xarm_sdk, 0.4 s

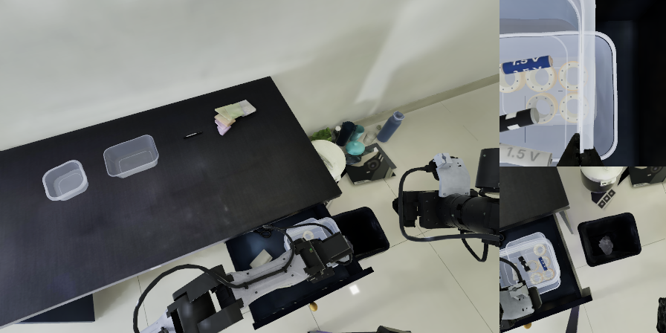R 279 -351 301, 47 2 -88, 2 -100 -1, 94. L 226 -202 -14, 16 -35 -92, -94 -33 -4, 2. Camera 77 14 832, 49 -2 -87, -3 -100 1
right.set_servo_cartesian([278.7, -350.7, 300.6, -179.4, -27.8, 0.8])
right.set_gripper_position(850)
left.set_servo_cartesian([225.8, -202.4, -14.1, -177.6, -22.5, -71.9])
left.set_gripper_position(18)

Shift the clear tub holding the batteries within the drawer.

right.set_servo_cartesian([278.7, -350.6, 300.6, -179.4, -27.8, 0.8])
left.set_servo_cartesian([220.5, -181.9, 66.3, -179.1, -21.4, -61.9])
left.set_gripper_position(0)
